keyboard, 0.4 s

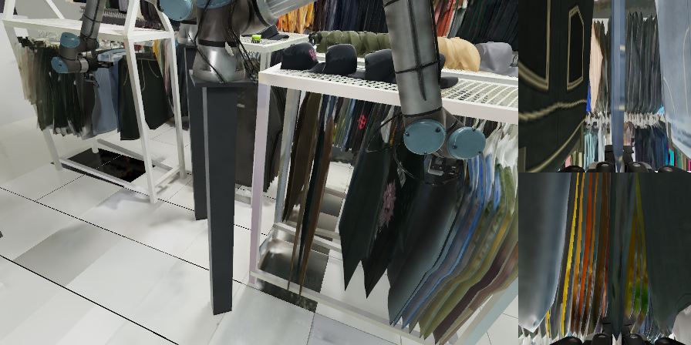R 586 377 876, 25 41 88, -96 0 27, 9. L -848 365 1746, 39 11 91, -92 0 39, 8. Camera 197, 4 51 86, 100 -7 0

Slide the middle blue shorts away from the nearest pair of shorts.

R> d4 f1 s2 x8 L> a4 f2 w2 x8
